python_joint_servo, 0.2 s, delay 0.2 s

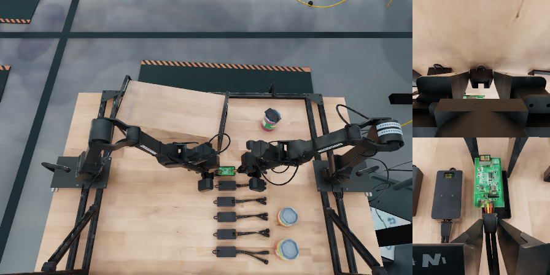R joints -4 89 32 6 -3 -4, 16 -110 49, -2 64 -77, 100 1 -1, 12. L joints 5 118 55 18 2 1, 24 -20 13, 1 -71 -71, 100 3 -1, 35. Camera -301 31 1027, 42 0 -91, 1 -100 1
right.servo_j([-0.071, 1.545, 0.557, 0.098, -0.058, -0.067])
right.gripper.move(0.012)
left.servo_j([0.090, 2.056, 0.964, 0.310, 0.033, 0.014])
left.gripper.move(0.035)

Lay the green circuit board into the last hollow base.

right.servo_j([-0.108, 1.629, 0.521, 0.213, -0.071, -0.102])
right.gripper.move(0.000)
left.gripper.move(0.000)
